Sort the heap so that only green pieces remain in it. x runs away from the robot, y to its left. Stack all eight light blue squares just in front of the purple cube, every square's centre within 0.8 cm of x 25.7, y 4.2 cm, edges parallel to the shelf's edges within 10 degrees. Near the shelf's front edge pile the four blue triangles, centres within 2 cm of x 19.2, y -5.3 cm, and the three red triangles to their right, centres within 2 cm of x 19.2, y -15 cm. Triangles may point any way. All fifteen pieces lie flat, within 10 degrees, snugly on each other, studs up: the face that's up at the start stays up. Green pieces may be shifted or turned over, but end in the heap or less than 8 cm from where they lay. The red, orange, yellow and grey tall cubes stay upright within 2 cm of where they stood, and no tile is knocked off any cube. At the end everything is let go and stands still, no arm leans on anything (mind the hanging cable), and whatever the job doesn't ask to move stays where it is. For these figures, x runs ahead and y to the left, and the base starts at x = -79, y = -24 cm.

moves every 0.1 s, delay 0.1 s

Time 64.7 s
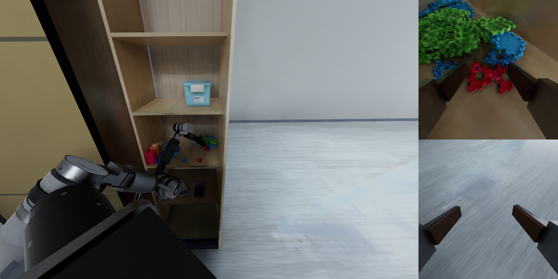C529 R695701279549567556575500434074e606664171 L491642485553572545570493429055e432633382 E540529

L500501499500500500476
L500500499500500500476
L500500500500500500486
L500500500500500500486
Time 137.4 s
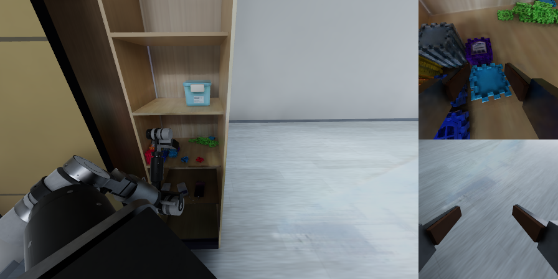C529 R695701280549567556575500434074e606664171 L436633462516572568597500478048e438647362 E540529

L498507500e512500495
L501505500
L500503500
hold
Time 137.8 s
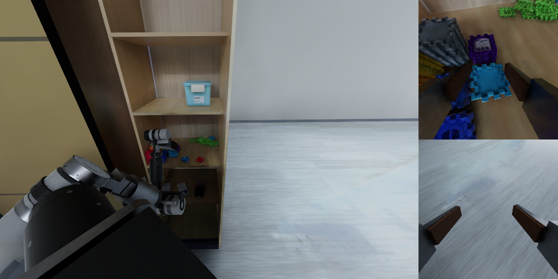C529 R695701279549567556575500434074e606664171 L435635462517571568597500476048e439647362 E540529

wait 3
L501499500
L501498501500499500490
L501499502
L501501501500499500490e512497499
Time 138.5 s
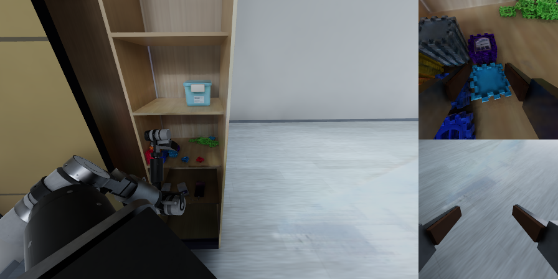C529 R695701279549567556575500434074e606664171 L435635463516572568597500477048e440647361 E540529

Le511497498
hold
hold
hold
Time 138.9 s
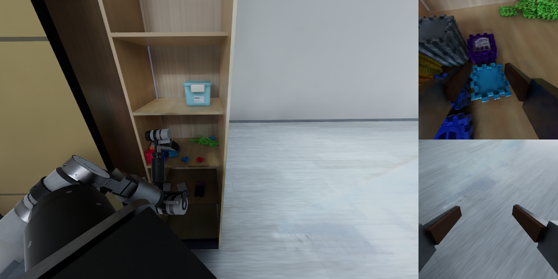C529 R695701279549567556575500434074e606664171 L435636463515572568597500478048e442647361 E540529

L501499501500500500514
L501499501500500500508
L500500500
hold
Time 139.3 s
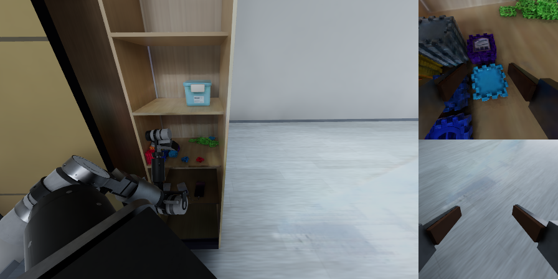C529 R695701279549567556575500434074e606664171 L435635463515572568597500478057e442647361 E540529

hold
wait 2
L500495500
L500491500
L501490500
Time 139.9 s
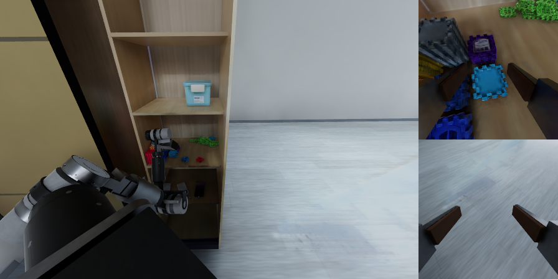C529 R695701279549567556575500434074e606664171 L435634463515572568597500478056e443646362 E540529

L502491500500499500500e513492504
L522493500500491500500e534491492
L542495499500484500500
L551498504500486500500
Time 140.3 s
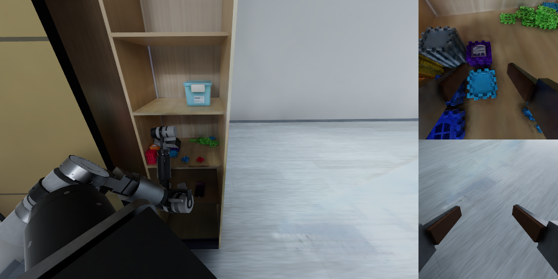C529 R695701279550567556575500434074e606664171 L441631463508572569599500488056e451643361 E540529

L552498511501489500500
L547500525502499500500
L541503538502507500500
L536502542502508500500
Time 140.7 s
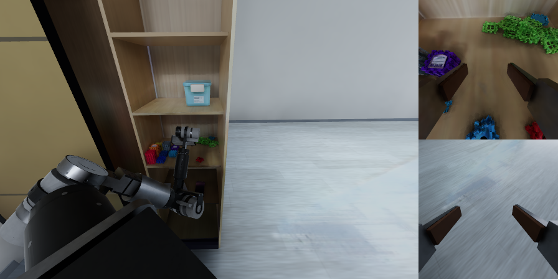C529 R695701279550567556575500434074e606664171 L463631471502570571600500497056e463638358 E540529

L535501541502508499500
L536502541502508499500e491485525
L536502542502508500500e490483526
L535501542502508501500
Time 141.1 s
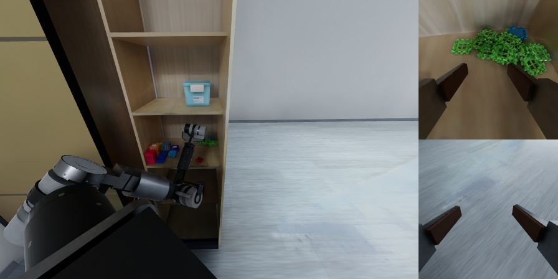C529 R695701279549567556575500434074e606664171 L479632489512568573599500485056e461632368 E540529

L535500541502507500500
L535501541502508499500
L535501541502508499500
L531501537502507500504
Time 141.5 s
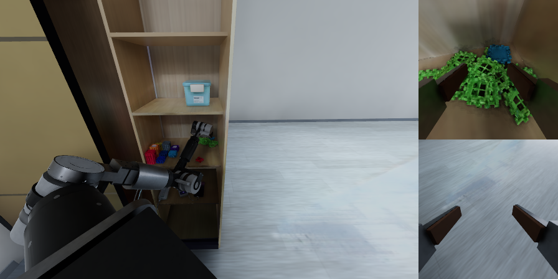C529 R695701279549567556575500434074e606664171 L495634508521565573596500472055e459622379 E540529

L526501531502506500500
L516503520501504500500
L506503509
L503502504
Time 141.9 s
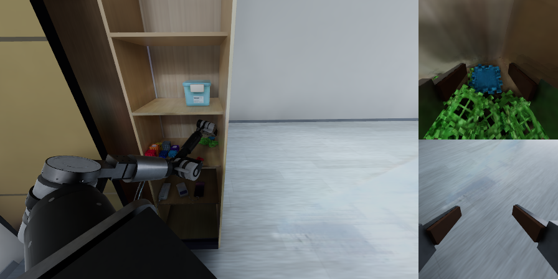C529 R695701279549567556575500434074e606664171 L505635519527563573594500465059e459610387 E540529

hold
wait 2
L499502500
L498506500
L498508500
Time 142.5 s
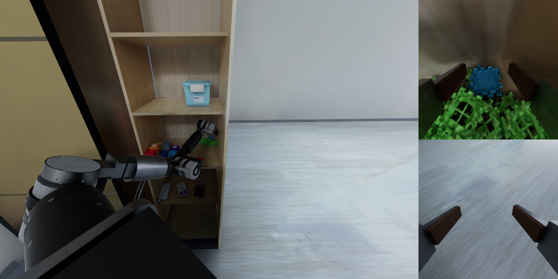C529 R695701279549567556575500434074e606664171 L505636520527563573594500465059e459610387 E540529

L498508500
L499507500
L500505500
L500504500
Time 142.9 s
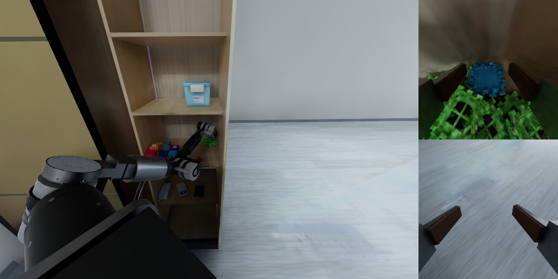C529 R695701279549567556575500434074e606664171 L505639520527563573594500465059e458611387 E540529

L499503500
L499502500
L500502500
L500501500500501500470
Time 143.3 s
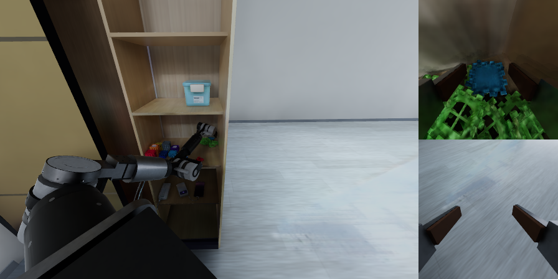C529 R695701279549567556575500434074e606664171 L505640520527563573594500465059e458611387 E540529

L500500500500501500470
L500500500500500500486
L500500500500500500486
L500500500500500500486
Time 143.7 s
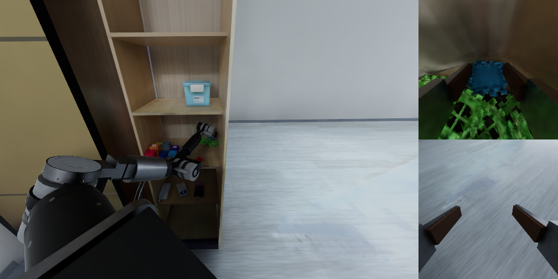C529 R695701279549567556575500434074e606664171 L505640520527563573594500465043e458611387 E540529

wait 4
L500497500
L500494500
L500492500
L500493500
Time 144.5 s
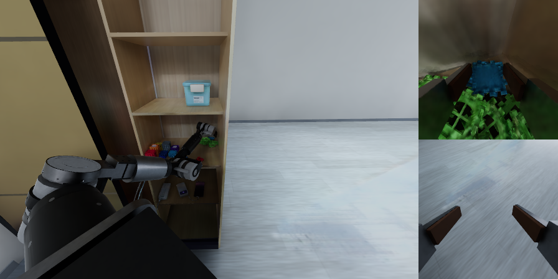C529 R695701279549567556575500434074e606664171 L504639520527563572594500465043e458611387 E540529

L495490493500499500490
L489486487500498500490
L483491480499496500490
L478494473499495500490
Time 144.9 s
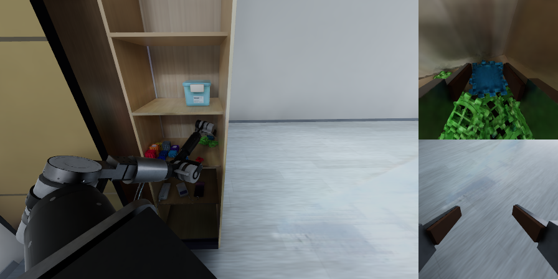C529 R695701279549567556575500434074e606664171 L501634516525564573595500467043e458615384 E540529

L478496474499495500490
L481499477499496501490
L488499485500497500490
L493500491
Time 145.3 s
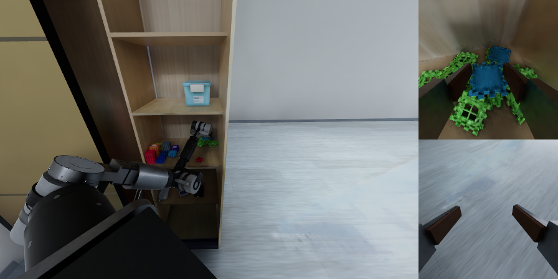C529 R695701279549567556575500434074e606664171 L492633505520565573597500474043e459624378 E540529

L496500496e495504499
hold
hold
hold
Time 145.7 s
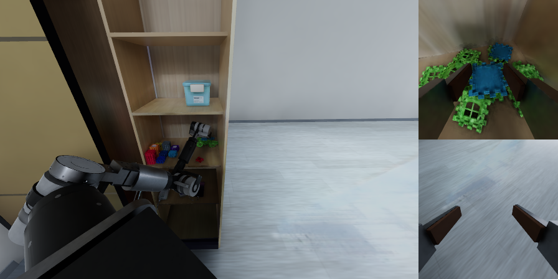C529 R695701279549567556575500434074e606664171 L490633504519565574597500475043e458626377 E540529

hold
L496499494500498500490
L491499489499497501490
L481500477499496501490
L471499466499494500490
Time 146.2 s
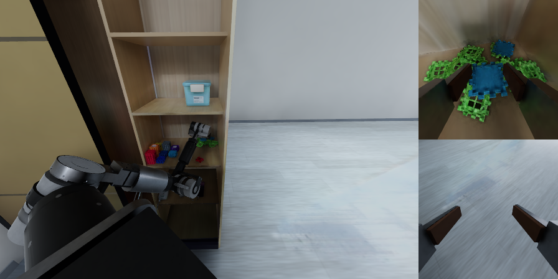C529 R695701279549567556575500434074e606664171 L487633500516565574598500478043e458628374 E540529

L468500462498493501490
L466500460498492501490
L465499458499492500490
L466500458499492501490
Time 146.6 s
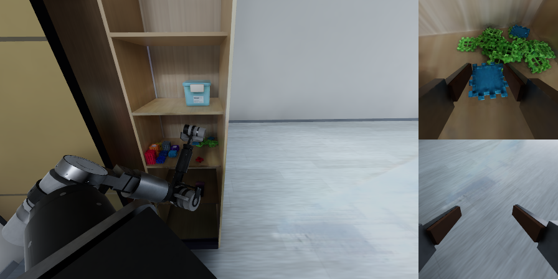C529 R695701279549567556575500434074e606664171 L472632483507567573599501490043e459637365 E540529

L465500458498492501490
L466499459498493500490e494515483
L461500470500497500490e484515489
L456501481501502501490
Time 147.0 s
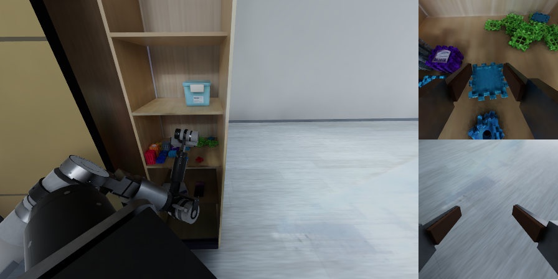C529 R695701279549567556575500434074e606664171 L456632465499569572600501500043e457644356 E540529

L456501491501506501490
L458501499502508500490
L470500501501505500490
L483500501500503500490e495499503
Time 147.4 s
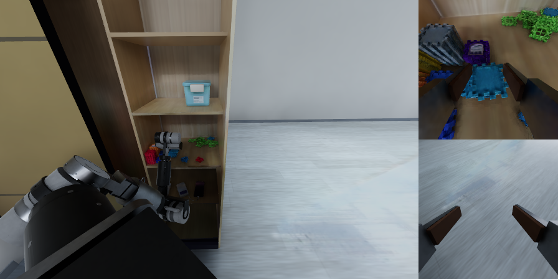C529 R695701280549567556575500434074e606664171 L438633462505568573600502492043e446649356 E540529

L492503501e504499497
L499506500
L501505500
L500504500
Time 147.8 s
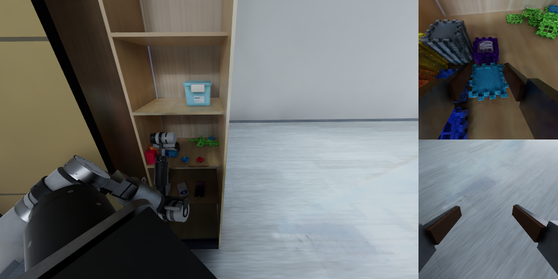C529 R695701279549567556575500434074e606664171 L435634462507568573599502490043e445649356 E540529

L500502500e507499497
Le507498498
hold
hold
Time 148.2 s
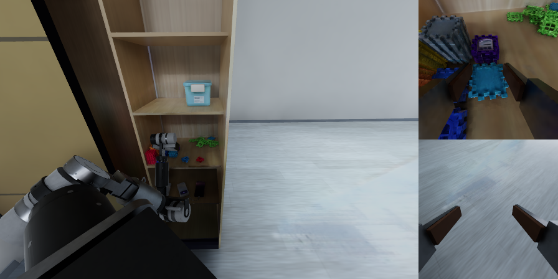C529 R695701279549567556575500434074e606664171 L435635462507568573599502490043e446649355 E540529

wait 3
L500499501
L500498502
L500499502
L500501502
Le508497498
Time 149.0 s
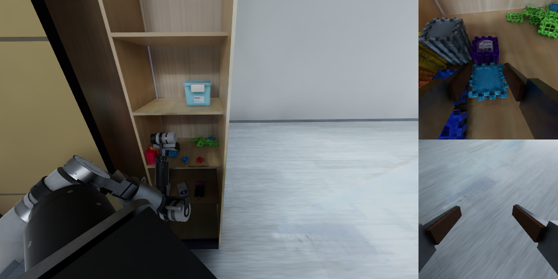C529 R695701279549567556575500434074e606664171 L435635463507568573599502489043e447648356 E540529

Le509497498
hold
hold
hold
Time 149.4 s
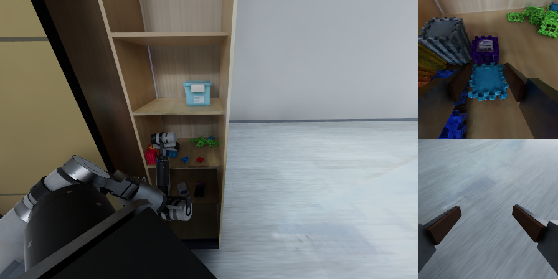C529 R695701279549567556575500434074e606664171 L435635463507568573599502490043e449648355 E540529

hold
hold
L500499500500501500514
L500499500501501500505
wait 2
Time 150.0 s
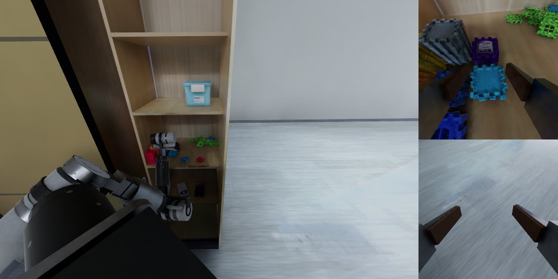C529 R695701279549567556575500434074e606664171 L435635463507567574599502489049e448648355 E540529

hold
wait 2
L500496500
L500492500
L501491500
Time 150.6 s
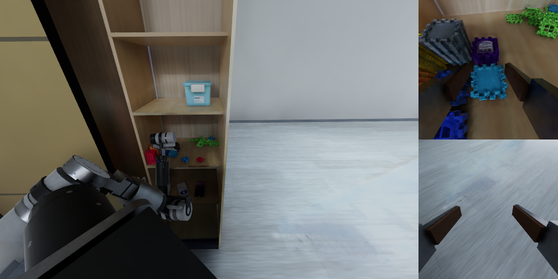C529 R695701279549567556575500434074e606664171 L435634463507567574599502489048e449647356 E540529

L502491500e512491505
L520493500499495500500e529488498
L538494499498491500500
L548496502498493500500
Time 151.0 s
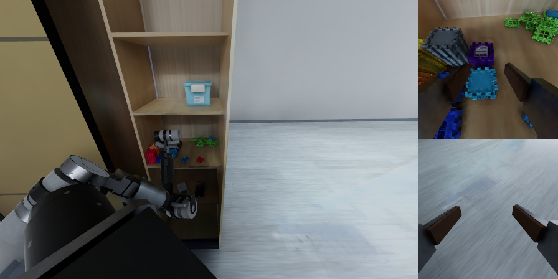C529 R695701279549567556575500434074e606664171 L441631462503568573600502494048e456644356 E540529

L550499505499495499500
L544501520500502500500
L538502534501509500500
L533502538502511500500e483495523
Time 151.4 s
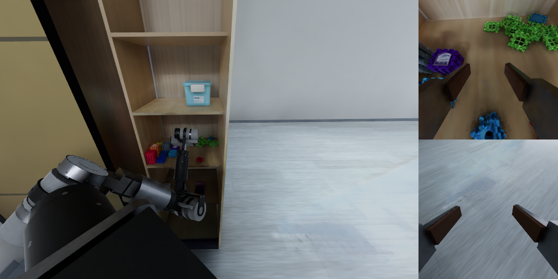C529 R695701279550567556575500434074e606664171 L461631469502569573600502496048e465639355 E540529

L533503538502511501500e482494525
L532503538501511501504
L532503538501511500500
L531502538502511500500
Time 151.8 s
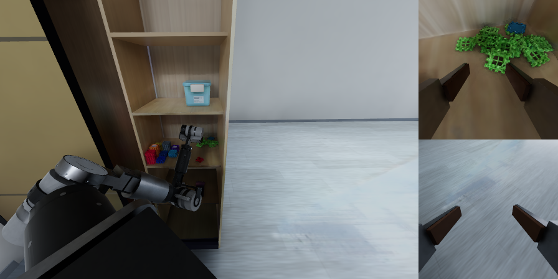C529 R695701279549567556575500434074e606664171 L478633488516567573597503476051e459634367 E540529

L531502537502511500500
L532501538502511499500
L532502538501511500500
L531502539501511500505
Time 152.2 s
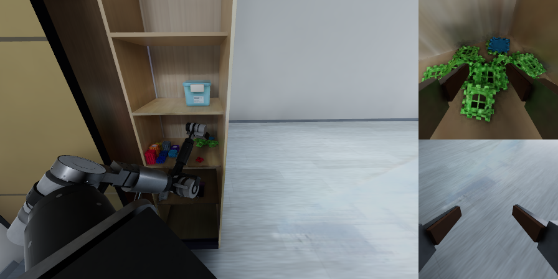C529 R695701279549567556575500434074e606664171 L491634503527565571592503462051e456626377 E540529

L531502538501511500505
L527504532501509500500
L521505527501508499500e491467524
L514504517501505500500e492477516
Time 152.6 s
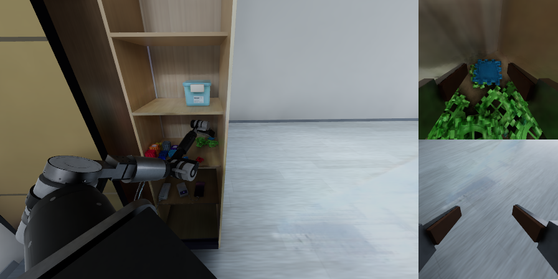C529 R695701279549567556575500434074e606664171 L504637518539564567585503448056e454613388 E540529

L506502509501502500500
L503501504
hold
hold
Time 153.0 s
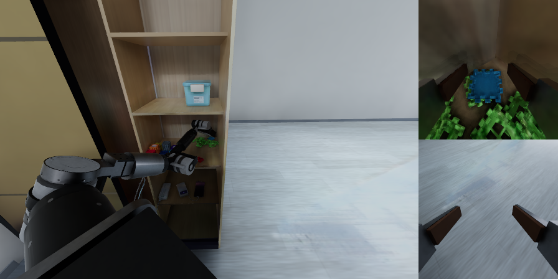C529 R695701279549567556575500434074e606664171 L507638522541563566583504445056e452607392 E540529

hold
L498502499499500499500
L496504497498500498500
L495505497
L496506498499500499500
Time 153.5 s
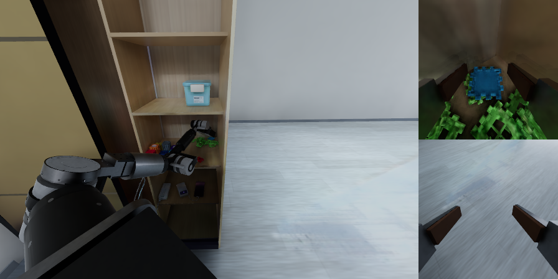C529 R695701279549567556575500434074e606664171 L506639521542563565583501445056e451608392 E540529

L498506499
L499505500
L500504500
L500503499
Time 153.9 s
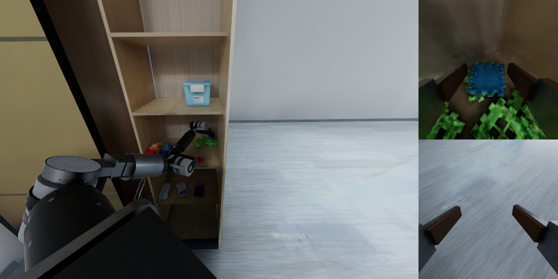C529 R695701279549567556575500434074e606664171 L505641521543563565583500445056e451609392 E540529

hold
L500501500
L500501500500500500472
L500500500500500500472
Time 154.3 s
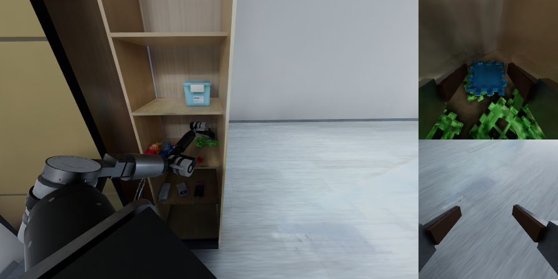C529 R695701279549567556575500434074e606664171 L505642520543563565583500445052e451609392 E540529

L500500500500500500481
L500500500500500500481
L500500500500500500481
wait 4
L500497500
L500494500
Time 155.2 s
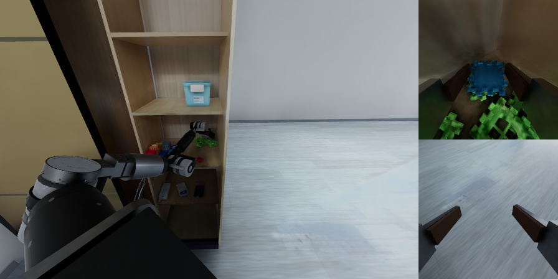C529 R695701279549567556575500434074e606664171 L505642520543563565583500445049e451609392 E540529

L500492500
L500492500
L496488496500499500490
L492484490500497500490
